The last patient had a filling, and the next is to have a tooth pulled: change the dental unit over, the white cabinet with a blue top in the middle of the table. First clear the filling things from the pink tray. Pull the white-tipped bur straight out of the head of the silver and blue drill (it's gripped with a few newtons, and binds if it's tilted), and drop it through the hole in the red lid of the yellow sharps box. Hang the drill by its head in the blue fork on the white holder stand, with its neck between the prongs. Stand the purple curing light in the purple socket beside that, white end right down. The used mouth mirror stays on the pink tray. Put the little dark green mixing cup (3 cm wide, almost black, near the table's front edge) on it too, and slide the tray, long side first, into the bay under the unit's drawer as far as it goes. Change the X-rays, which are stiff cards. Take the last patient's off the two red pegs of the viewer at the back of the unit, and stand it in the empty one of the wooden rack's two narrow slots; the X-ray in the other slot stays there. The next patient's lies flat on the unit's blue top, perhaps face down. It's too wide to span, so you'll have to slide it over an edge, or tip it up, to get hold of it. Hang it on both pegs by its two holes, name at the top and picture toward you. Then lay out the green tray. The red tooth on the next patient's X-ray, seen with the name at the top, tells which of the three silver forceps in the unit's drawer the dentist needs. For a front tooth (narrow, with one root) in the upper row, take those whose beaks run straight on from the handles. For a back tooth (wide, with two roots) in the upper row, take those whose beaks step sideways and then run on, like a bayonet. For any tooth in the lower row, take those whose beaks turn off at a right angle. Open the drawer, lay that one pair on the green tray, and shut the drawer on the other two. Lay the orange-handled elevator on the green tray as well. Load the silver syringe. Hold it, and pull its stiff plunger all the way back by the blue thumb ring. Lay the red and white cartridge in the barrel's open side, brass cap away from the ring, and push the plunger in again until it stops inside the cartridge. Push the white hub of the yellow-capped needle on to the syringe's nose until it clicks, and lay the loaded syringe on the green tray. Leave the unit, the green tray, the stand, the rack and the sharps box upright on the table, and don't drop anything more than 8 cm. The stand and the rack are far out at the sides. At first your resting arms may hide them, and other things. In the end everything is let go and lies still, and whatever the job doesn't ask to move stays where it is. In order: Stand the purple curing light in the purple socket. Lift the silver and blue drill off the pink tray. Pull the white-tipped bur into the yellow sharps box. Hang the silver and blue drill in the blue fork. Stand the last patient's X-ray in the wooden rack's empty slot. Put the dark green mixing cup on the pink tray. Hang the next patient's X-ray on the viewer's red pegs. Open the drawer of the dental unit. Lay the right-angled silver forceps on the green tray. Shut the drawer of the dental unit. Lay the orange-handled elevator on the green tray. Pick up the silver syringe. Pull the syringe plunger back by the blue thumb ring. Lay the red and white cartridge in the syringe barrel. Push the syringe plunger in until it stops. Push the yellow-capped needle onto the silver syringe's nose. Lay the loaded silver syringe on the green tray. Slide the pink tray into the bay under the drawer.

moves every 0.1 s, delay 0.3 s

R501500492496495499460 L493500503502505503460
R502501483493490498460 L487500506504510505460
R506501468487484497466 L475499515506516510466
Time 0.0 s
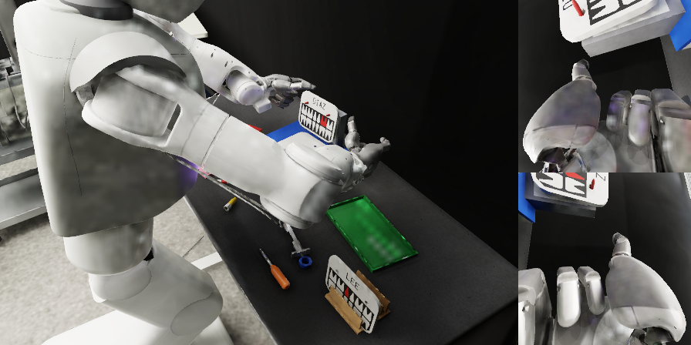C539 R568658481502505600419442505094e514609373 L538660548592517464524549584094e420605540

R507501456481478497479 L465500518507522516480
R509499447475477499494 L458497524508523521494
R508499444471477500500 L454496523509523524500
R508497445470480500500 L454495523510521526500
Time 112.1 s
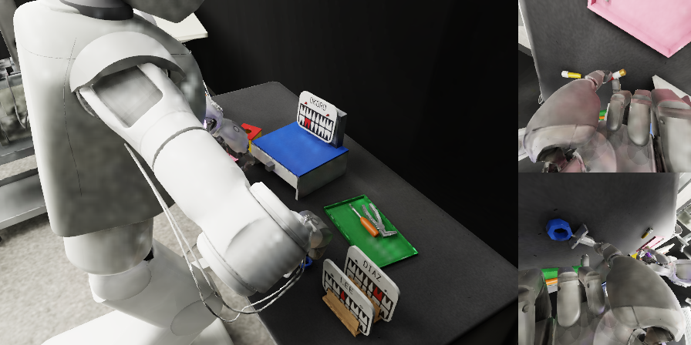C539 R522695421488593534405499469021e496596335 L481699491500600494593502536007e406607543

hold
hold
hold
R500509502
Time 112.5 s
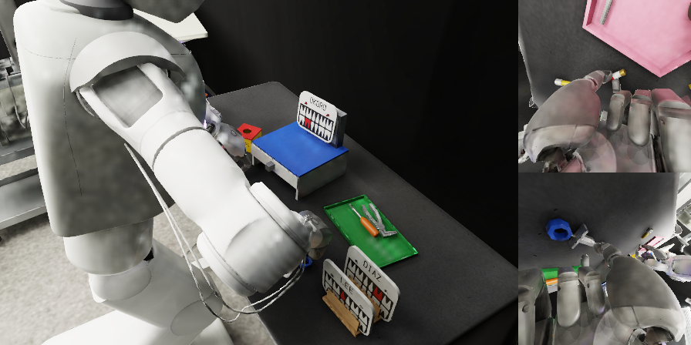C539 R522695421488593534405499469021e496596335 L478703493498600494592504539006e400614541

R500518505
R499519504
R499518502
R499510501
R499502501
R500500500500499501477
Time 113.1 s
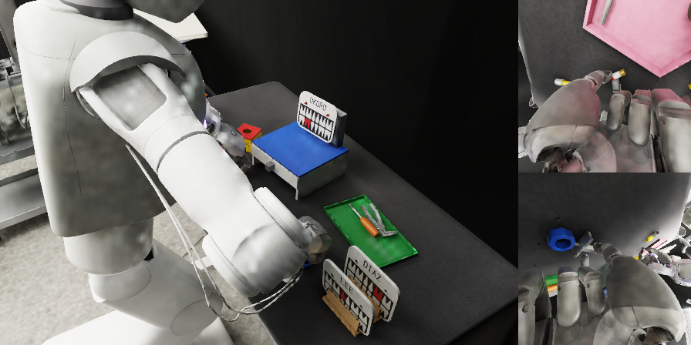C539 R523701422488593534405499469021e497600337 L478703493498600494592504539006e400614541

R499500500500499501477
R500500499499500500487
R500500499499500500487
R500500500500500500487
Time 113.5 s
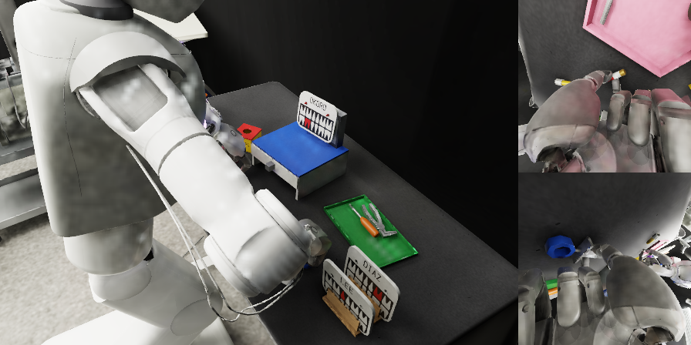C539 R523703422487593534405499468016e497602338 L478703493498600494592504539006e400614541

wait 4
R500490500 L500500500500500500515
R500481500 L500500500500500500515
R500475505500500501490 L500500500500500500509
R497471512500499502490
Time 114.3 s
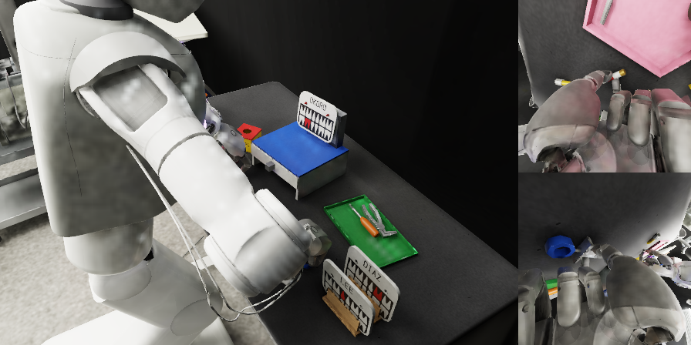C539 R522702422487593534405498468016e497601338 L478703493498600494592504539007e400614541

R492477528500497504490 L501488500e490502499
R487485541499495506490 L501477500e487499501
R485486547499494506490 L504472499490501500510
R485486547500494506490 L511466500480502499510
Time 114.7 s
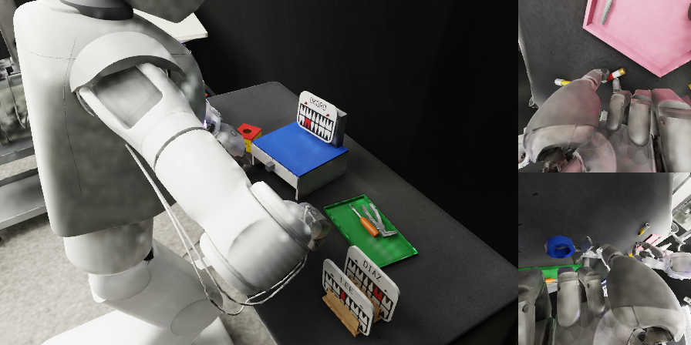C539 R521692427484593533406495467016e497597336 L479702493498600493592504539016e399613541

R484486546500493505490 L520458501478494496505
R484485545499492504490 L527454500478486496500
R487487540498493503490 L527464491482488497500
R489489534499495502490 L526474484486491496500
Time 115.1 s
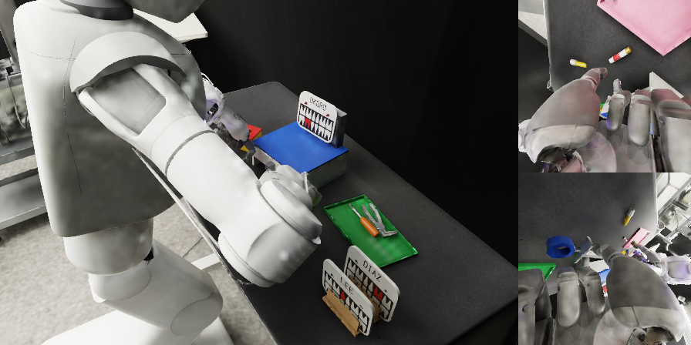C539 R514686446472591530410486458016e502603344 L483688492500596473592510538025e394610543

R491491524499496502490 L519484482489494497500
R494494516499497501490 L512493484492497499500
R498497508 L506498491496499500500
R500499502 L502500498
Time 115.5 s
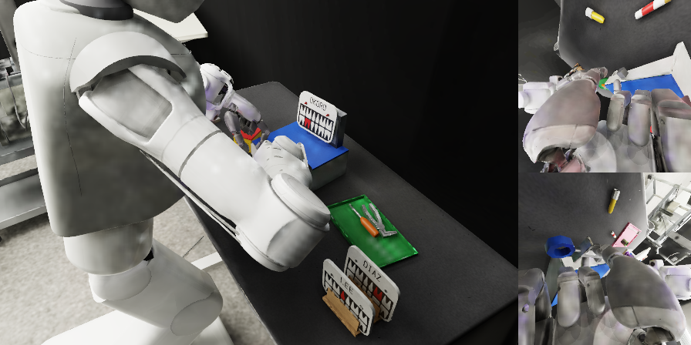C539 R508681462465590525415481451016e506608353 L494673488512586451586516549025e394609543

hold
hold
hold
hold
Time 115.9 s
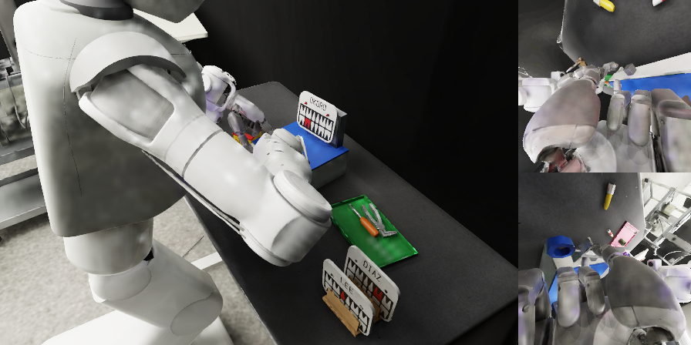C539 R507680465464590524416480449016e507609356 L496672485513583447585518550025e396611542

L500505495500499501500
L499510490
L500512489500499500500
L502512491
L502511493
L501509494
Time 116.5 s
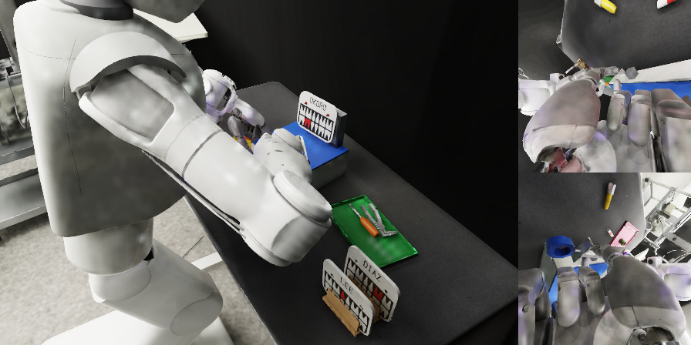C539 R507680465464590524416480449016e507609356 L496675483513583446584519551025e397613541

L501505496
hold
L500500500500499500474
L500500501500499500474
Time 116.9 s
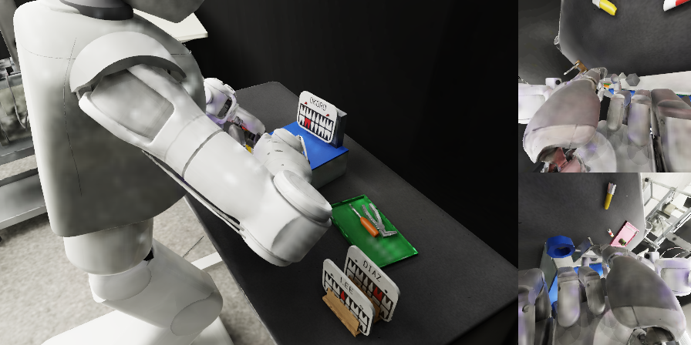C539 R507680465464590524416480449016e507609356 L497679480514583446584519551025e399615540

L500500500500500500487
L500500500500500500487
L499500500500500500488
hold
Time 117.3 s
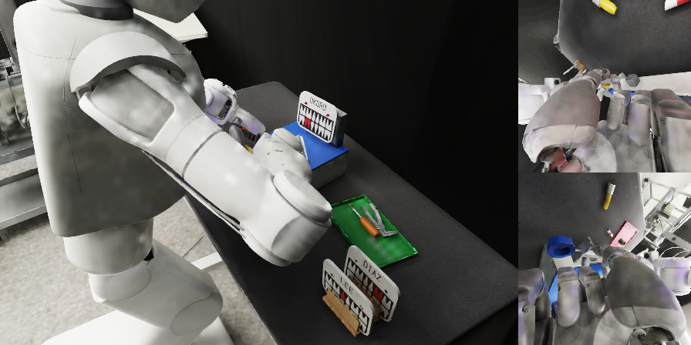C539 R507679465464590524416480449016e507609356 L497679480514583447584519552016e399616539

hold
hold
hold
R501500500500500500514
R501500500500500500513
R500500500500500500510
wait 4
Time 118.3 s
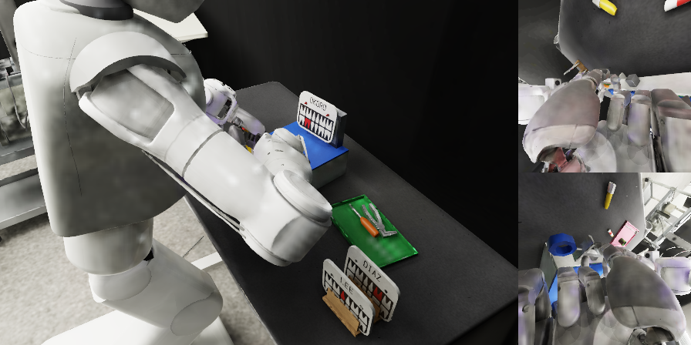C539 R507679465464590524416480449023e507609356 L497679480514583446584519551016e399616540

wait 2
R500492500
R500483500
R509482491499499498515
R517485483499497496515
R519493478497498496507
R518500475495499496500
R511504481496499499500
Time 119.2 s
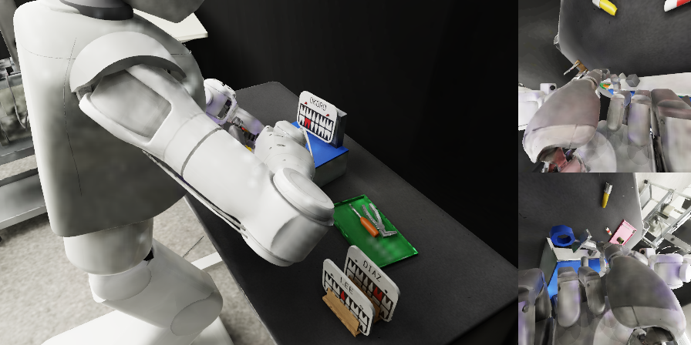C539 R509673462465591523417481448033e507606353 L497679480514583446584519552016e399616540

R505506486496500501500
R501504493
hold
hold
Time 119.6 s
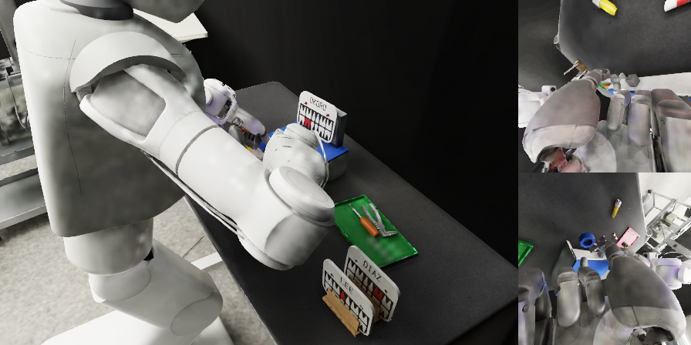C539 R515673454468593517417481447037e507602349 L497679480514583446584519552016e399616540

hold
R498508501
R496516502500501502500
R494516502
R493514503
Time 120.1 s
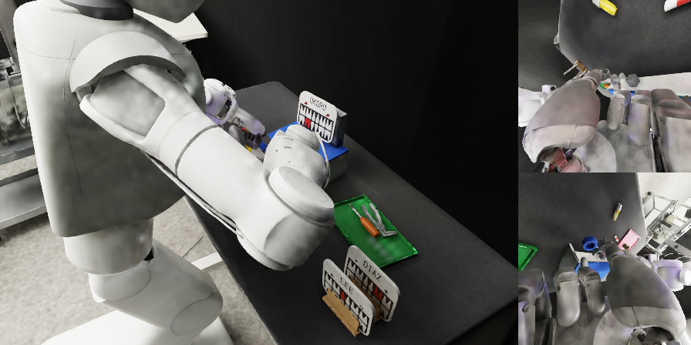C539 R515675452468593515417480448037e506602348 L497679480514583446584519552016e399616540

R497508502
R499502501
R500500501500500499461
R500500500500500500461
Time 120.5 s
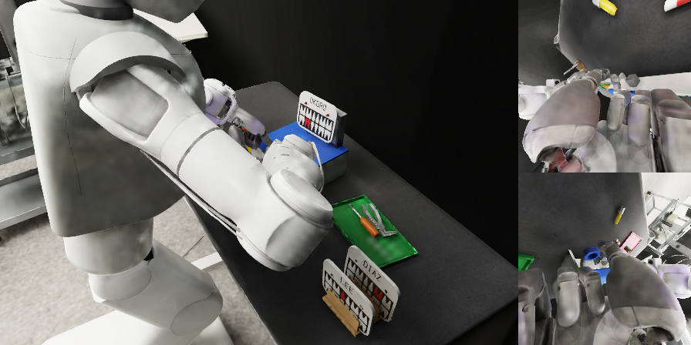C539 R513681453466593515417478449037e506604350 L497679480514583446584519552016e399616540

R500500500500499500475
R500500500500499500475
R500500500500500500475
hold
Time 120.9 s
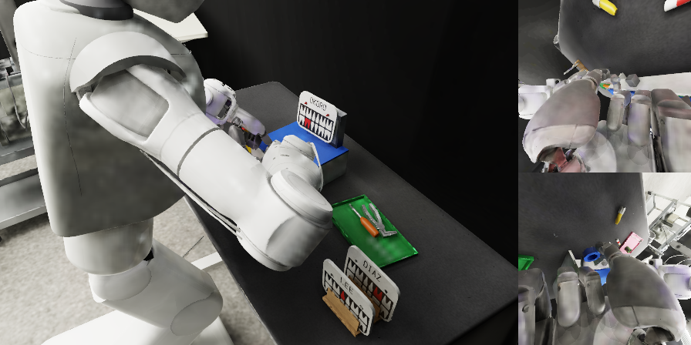C539 R513681453467593515417479449028e506605350 L497679480514583447583519552016e399616540

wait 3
R503500495
R506500490
R507500488
R507500488
R507501489
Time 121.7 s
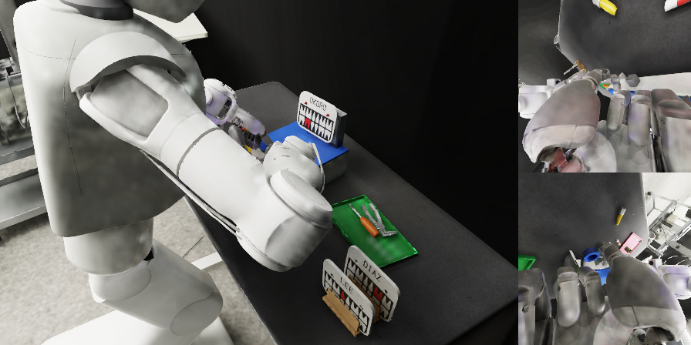C539 R514681453466593515417479448028e506604350 L497679480514583446584519552016e399616540

R506501490
R503500494
R501500498
hold
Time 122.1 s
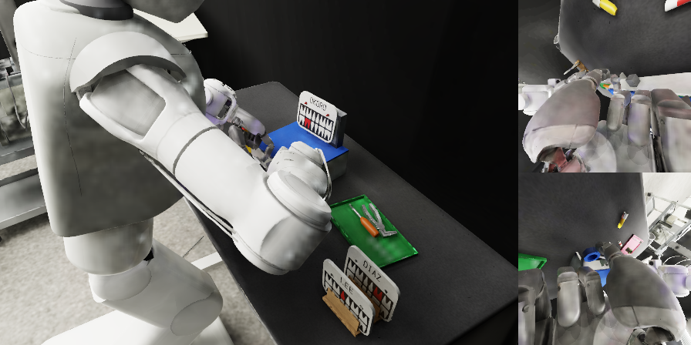C539 R516681448466593515417479448028e505602347 L497679479514583446584519551016e399616540

hold
R501500499500500500515
R501500499500500500515
R501500499500500500512
hold
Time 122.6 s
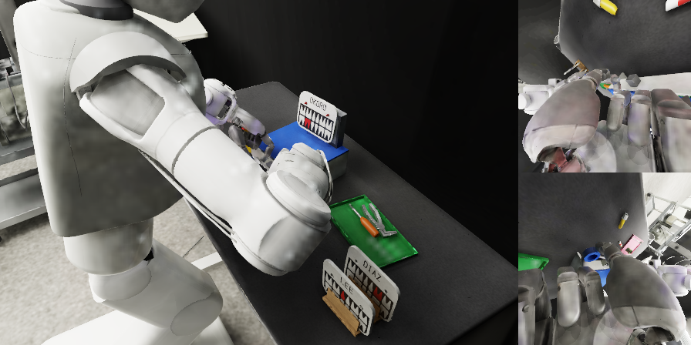C539 R517681446466593516417479448028e505601346 L497679479514583446584519551016e399616540

hold
hold
hold
hold
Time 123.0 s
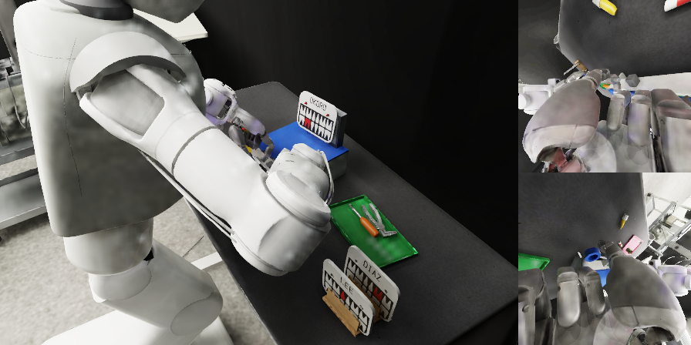C539 R517681446466593515417479448037e505601346 L497679480514583447583519552016e399616540

hold
R503489499
R506479499
R494477515509497496500
R479477531516494494500
R466486536518495497477 L501500500498500503490
R460495538520497499477 L502500500495501507490
R458502539520499500492 L501496509497502507490
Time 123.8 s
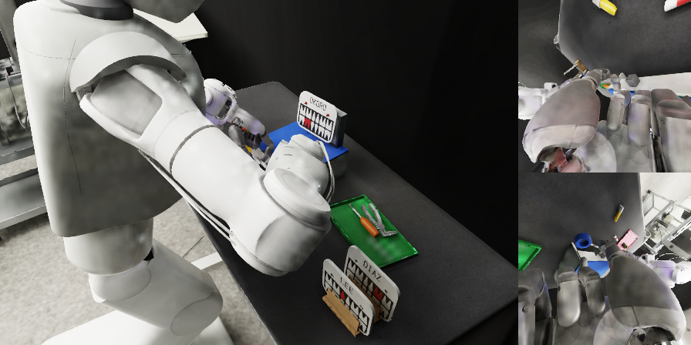C539 R516673451469592523419487444037e504600345 L497679480514583446584519552016e399616540

R460506540520500500500 L499493519501503507490
R462519534513503503500 L503490527499494502490
R462531529507506506500 L508488530497486496490
R469537531503505507500 L508492525493484498490
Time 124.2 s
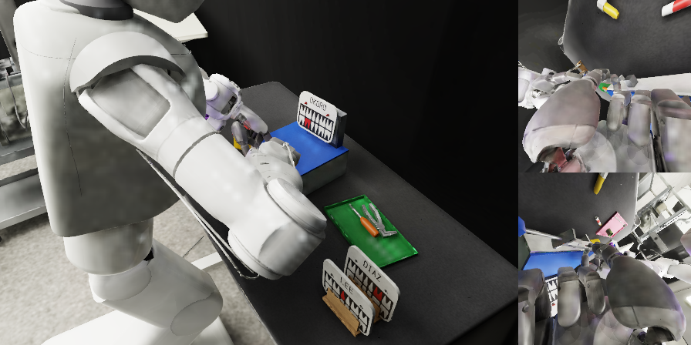C539 R499671467471582549420507440016e503609350 L497678482505582443582529549016e400614540

R475539533499503509500 L510494519489483499490
R480532533496503506500 L506496516497494499490
R482525532494503502500 L502497515504506500490e504489506
R487517524495502500500 L502497511505507499490e506489506
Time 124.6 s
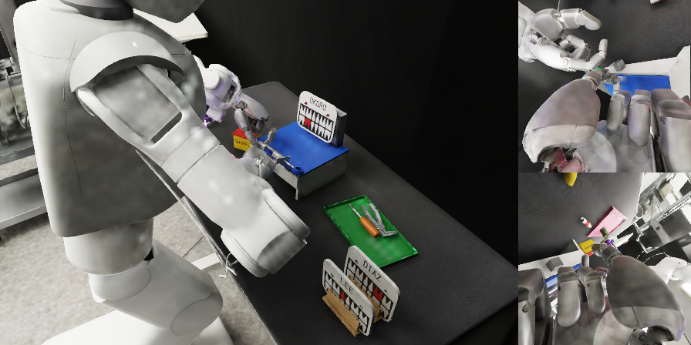C539 R486685481468575558416505446016e500624363 L500674493518577439572532561016e396612542

R491511517496501500500 L502496507504505499490
R496505508 L500499502502503500490
R498500502
hold
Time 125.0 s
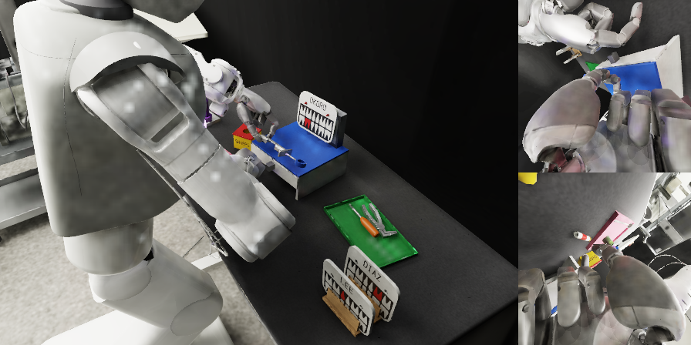C539 R480696492468578553414499449016e496632376 L501673499516579441575529559016e397609544

hold
R499507502500501500500
R498515503
R497514503501501501500
R498512502
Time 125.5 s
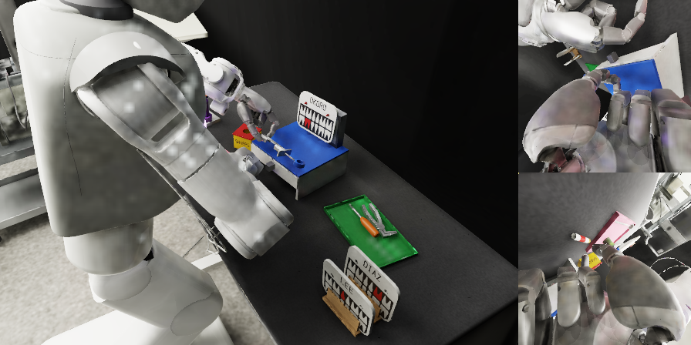C539 R479697493468579552413498450016e495633378 L501672499515579441576529559016e397609544

R499506501
hold
hold
hold
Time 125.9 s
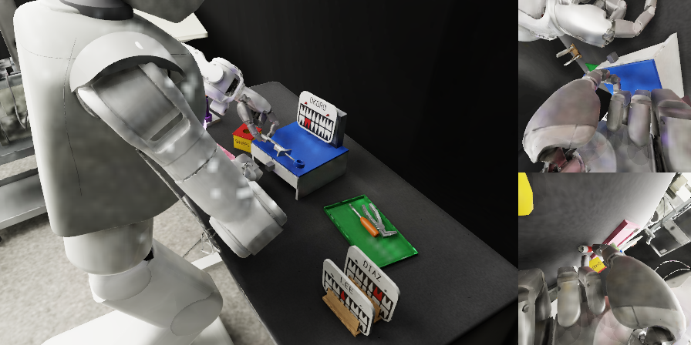C539 R479703494468579553413497451016e493635381 L501672499515579441576529559016e397609544

R499500501
R499501501
hold
R500501500
R500502500
hold
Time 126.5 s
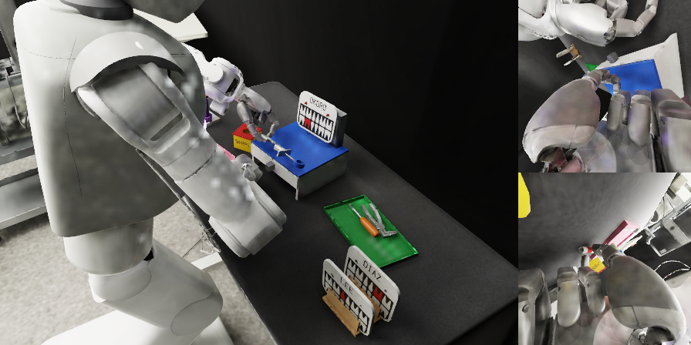C539 R478703494468579553413497451016e492635381 L501673499515579441576529559016e397609544

R500502500
hold
R500501500e494504497
R500502500e493504497
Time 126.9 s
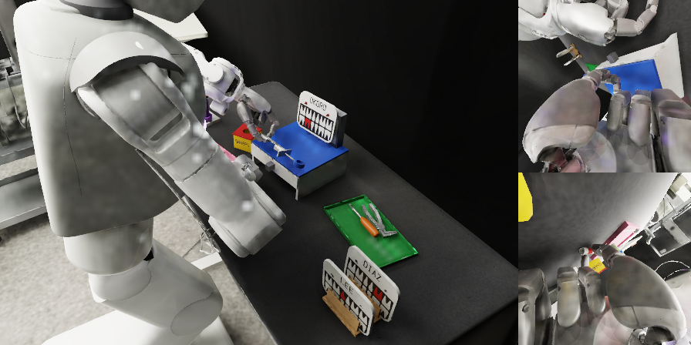C539 R478703494468579553413498451016e492635381 L501673499515579441576529559016e397609544

R498503499
R500500500
hold
hold
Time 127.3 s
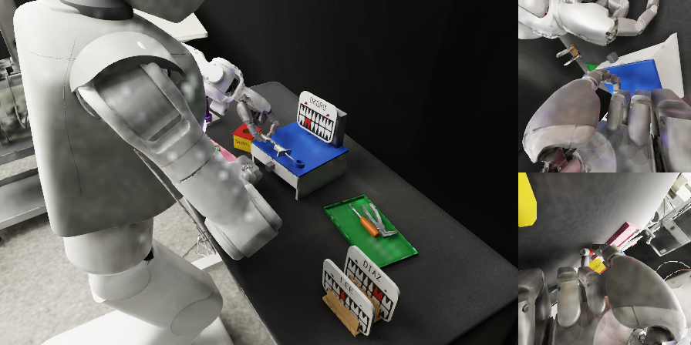C539 R478704494468578553413498451016e491637380 L501673499515579441576529559016e397609544

hold
R500501500500500500484
R500501500500500500484
hold
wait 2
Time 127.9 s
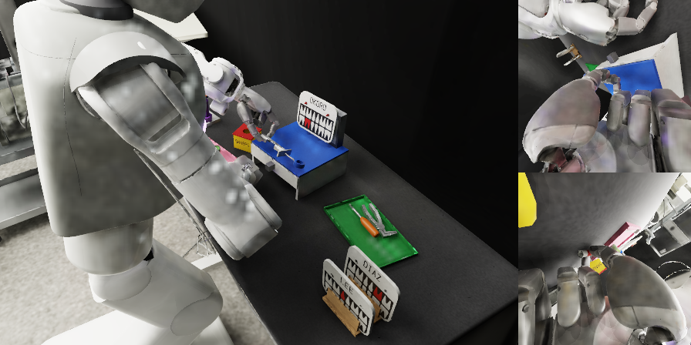C539 R478704495468578553413498451007e491637380 L501673499515579441576529559016e397609544

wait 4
R500493500 L498500504504500496490
R500485500 L496500509509501491490
R502479493500497499496 L492500514513502487490
R503476485500493498496 L489500516516502484490
R508477475498488496496 L489500517517502483490
R511478468496485493496 L489500517516502483490
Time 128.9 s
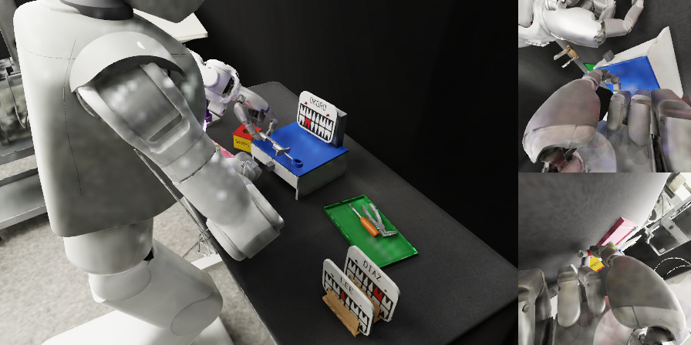C539 R478701495468578553413497451007e491636379 L501673501521582447578519560016e395608544

R518476473492486487496 L489501510516502483490
R521474480490487483496 L488501503517502483490
R522474484493488485496 L490508484513508494490
R521475485497489488496 L493515468510513505490
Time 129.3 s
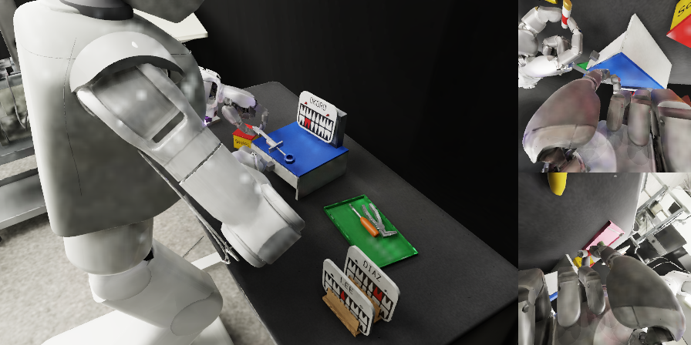C539 R480690485464582545423501437007e499627369 L496672508542585468580482557016e387605545

R520479493501500502496 L497512468496505510490
R520483500503510515496 L498511473483495513490
R518487502501511515496 L498510476483494512490
R517491503498510513496 L498509479484494512490
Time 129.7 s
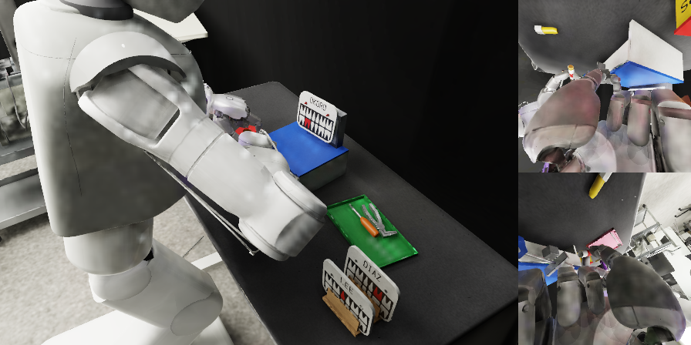C539 R488679477476592530437509422007e507616364 L492676502547586480584464540016e386607544

R510498501493503506496 L498508483486495510490
R505504499490496499496 L498507485488496508490
R503504499492496498496 L498507485489496508490
R502503499495497499496 L498506486489496508490
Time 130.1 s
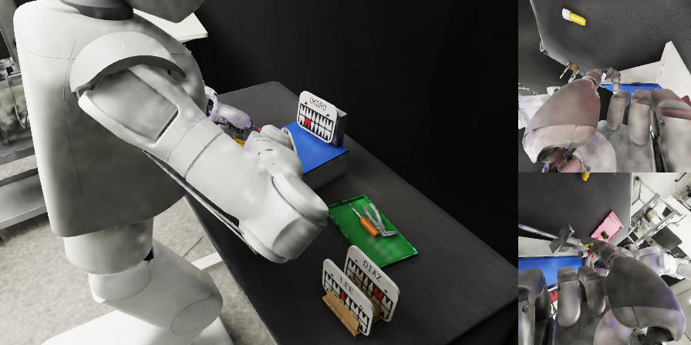C539 R497674478461586534426492433007e507614362 L491681490532586459584495554016e390611542

R501501500498498500496 L499503492494497505490
L500501498
hold
hold
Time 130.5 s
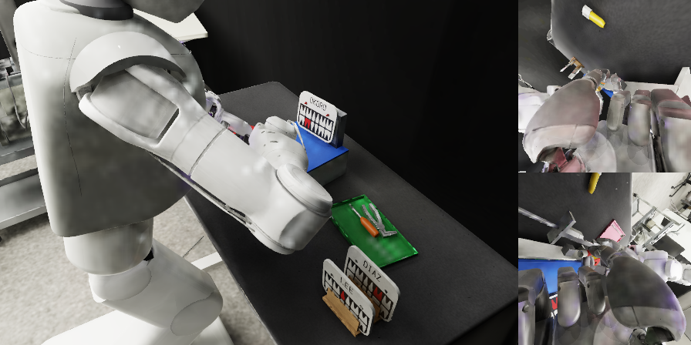C539 R498675477461589523429486431007e509613365 L490684485525581448580513559016e392614541

hold
R501493499 L492501500497501506490
R501486497 L484502499495503511490
R504478495500500499496 L478492498489505516490
R505472493500499498496 L474484495483506521490
R504467493501493496496 L483474496478503520490
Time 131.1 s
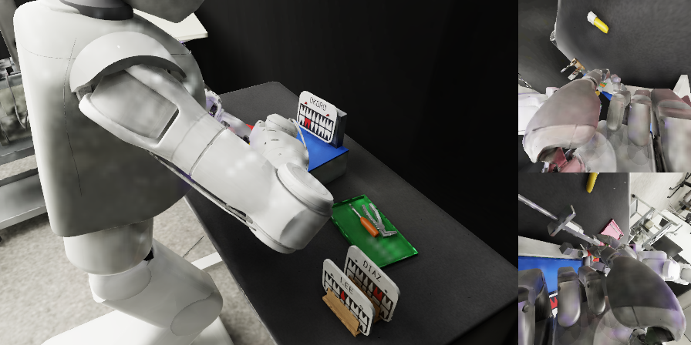C539 R498673477460589523430486430007e509612364 L488684484519581444579521557016e391613541

R502464494502488494496 L492465496474499518490
R501461495504484491496 L497466498473495516490
R501459495504482490496 L499468500473492515490
R501458495504482490496 L500469501473492514490
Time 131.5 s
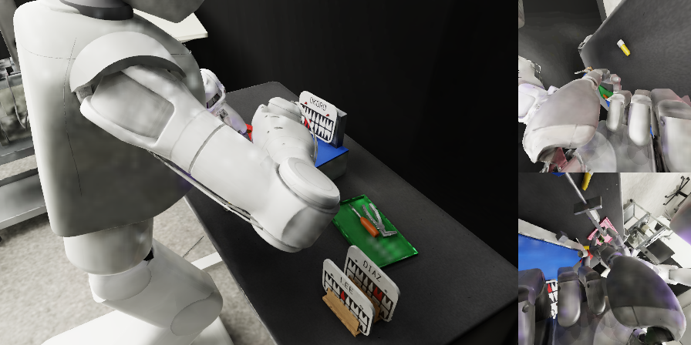C539 R498660474462590521435490425007e511606360 L479675481493562422570559540016e390608544

R500459495504482489496 L501470501473491514490e500492503
R499459494503483489496 L501471500472491514490e500493503
R498459494502484489496 L502470502471492512490
R494460493501484491496 L501472501470493511490
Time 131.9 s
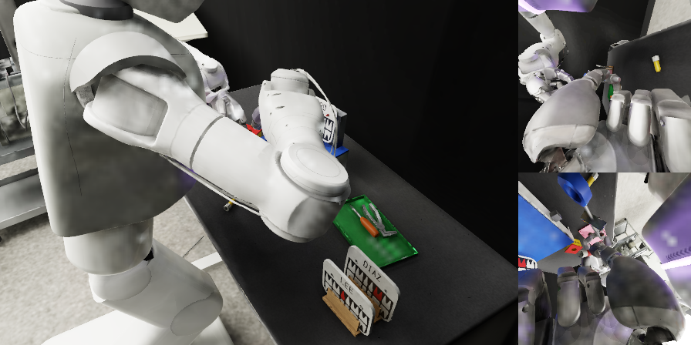C539 R498644472469594517455502411007e513599358 L479662481492527404553583519016e389606545

R491460493501485494496 L501473501471494511490
R487461495500486496496 L501472500470494510490
R483463496499485496496e507480510 L501473500469495509490
R483468507502485492496e510480519 L500474501469496509490e505502500
